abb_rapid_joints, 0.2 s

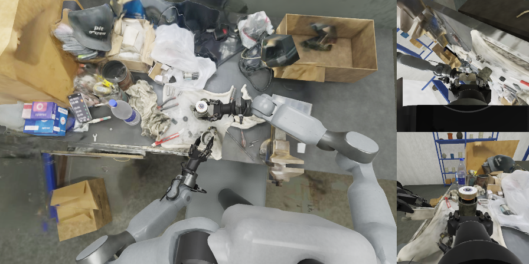R joints -5 76 -62 63 47 -2 -34, 452 261 84, -6 87 -49, 100 7 0, 63. L joints 103 -36 -6 -111 107 38 -8, 324 213 131, 93 -34 -17, 14 73 -67, 67. Camera 185 239 1065, 17 2 -99, 12 -99 0
T_ROB_R: MoveAbsJ [-4.8,76.0,-62.2,63.1,46.8,-2.0,-34.4], vmax, fine, tool0;
T_ROB_R: g_MoveTo 63.0;
T_ROB_L: MoveAbsJ [103.3,-36.0,-5.9,-111.4,107.3,37.8,-7.9], vmax, fine, tool0;
T_ROB_L: g_MoveTo 67.0;

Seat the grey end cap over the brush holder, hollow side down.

T_ROB_R: g_MoveTo 56.3;
T_ROB_L: MoveAbsJ [107.6,-38.7,-15.3,-110.4,80.1,25.9,-30.0], vmax, fine, tool0;
T_ROB_L: g_MoveTo 26.5;
